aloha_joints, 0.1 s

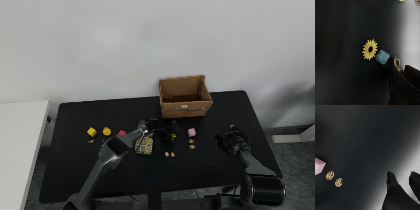R joints -7 81 -37 -16 40 56, 239 -369 139, 15 -21 -97, -79 -61 1, 26. L joints -39 145 -106 -30 45 59, 343 -105 15, -6 -40 -91, -98 -14 12, 14. Camera -80 -5 1050, 55 -4 -83, -5 -100 1
[-0.684, 2.527, -1.855, -0.518, 0.793, 1.025, 0.14, -0.129, 1.414, -0.646, -0.279, 0.703, 0.980, 0.26]

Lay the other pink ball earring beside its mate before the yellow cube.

[-0.684, 2.527, -1.854, -0.520, 0.792, 1.028, 0.11, -0.129, 1.414, -0.646, -0.279, 0.703, 0.980, 0.25]
